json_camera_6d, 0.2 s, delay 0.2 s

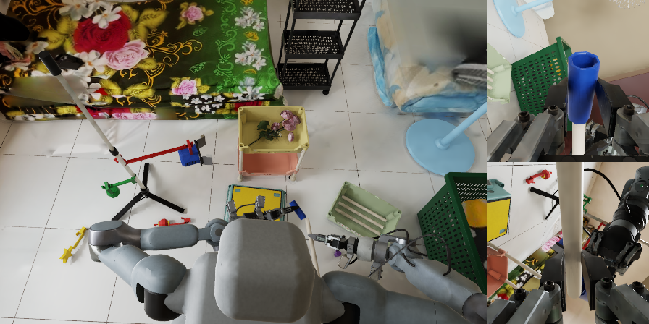R 243 263 1082, -87 -12 47, -46 -10 -88, 15. L 188 165 1098, 94 -25 21, 15 -22 -96, 24. Camera 1535, 2 -45 -89
{"right": {"position": [0.243, 0.263, 1.082], "rotation": [-0.153, 0.988, -0.034, -0.460, -0.102, -0.882], "gripper": 0.015}, "left": {"position": [0.188, 0.165, 1.098], "rotation": [-0.290, -0.942, 0.167, 0.152, -0.217, -0.964], "gripper": 0.024}}

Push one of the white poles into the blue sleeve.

{"right": {"position": [0.243, 0.263, 1.082], "rotation": [-0.153, 0.988, -0.033, -0.461, -0.101, -0.882], "gripper": 0.000}, "left": {"position": [0.195, 0.173, 1.097], "rotation": [-0.271, -0.947, 0.171, 0.151, -0.217, -0.964], "gripper": 0.000}}
